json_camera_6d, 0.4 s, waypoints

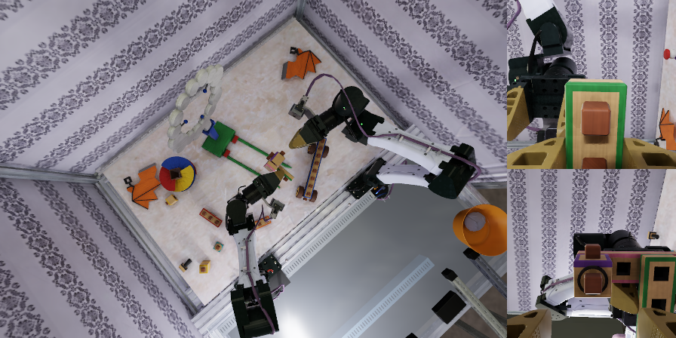R 119 -71 652, -82 57 -2, -1 1 100, 49. L 86 15 713, 81 -58 2, 0 3 100, 31. Camera 950, -1 -11 -99
{"right": {"position": [0.119, -0.071, 0.652], "rotation": [-0.572, -0.820, 0.001, -0.015, 0.011, 1.000], "gripper": 0.049}, "left": {"position": [0.086, 0.015, 0.713], "rotation": [0.583, 0.812, -0.028, -0.001, 0.034, 0.999], "gripper": 0.031}}

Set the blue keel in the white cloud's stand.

{"right": {"position": [0.154, -0.058, 0.695], "rotation": [-0.455, -0.809, -0.373, -0.005, -0.416, 0.909], "gripper": 0.065}, "left": {"position": [0.086, 0.015, 0.713], "rotation": [0.583, 0.812, -0.029, 0.000, 0.035, 0.999], "gripper": 0.000}}
